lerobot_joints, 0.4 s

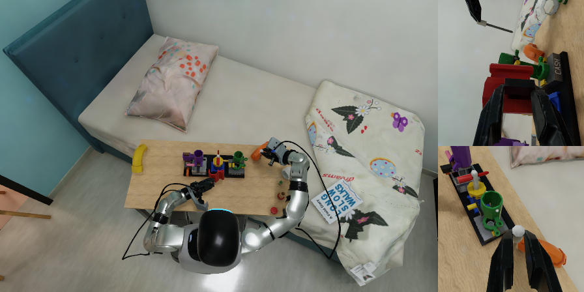R joints -97 -75 73 39 53 16 74, 375 -194 333, 47 70 -54, 87 -46 17, 12. L joints -4 22 -9 -14 40 -40 -19, 257 18 240, 52 -85 -2, -22 -11 -97, 28. Camera -105 -14 1226, 48 1 -87, 6 -100 2
{"right_j1.pos": -97.3, "right_j2.pos": -75.3, "right_j3.pos": 73.2, "right_j4.pos": 39.2, "right_j5.pos": 52.6, "right_j6.pos": 16.0, "right_j7.pos": 74.5, "right_grip.pos": 15, "left_j1.pos": -3.5, "left_j2.pos": 22.2, "left_j3.pos": -8.6, "left_j4.pos": -14.3, "left_j5.pos": 39.8, "left_j6.pos": -40.0, "left_j7.pos": -19.1, "left_grip.pos": 35}

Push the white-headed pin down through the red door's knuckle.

{"right_j1.pos": -88.0, "right_j2.pos": -66.2, "right_j3.pos": 67.3, "right_j4.pos": 51.9, "right_j5.pos": 65.5, "right_j6.pos": 11.2, "right_j7.pos": 73.0, "right_grip.pos": 0, "left_j1.pos": -13.9, "left_j2.pos": 6.6, "left_j3.pos": -21.1, "left_j4.pos": 2.8, "left_j5.pos": 76.6, "left_j6.pos": -34.8, "left_j7.pos": 2.8, "left_grip.pos": 0}
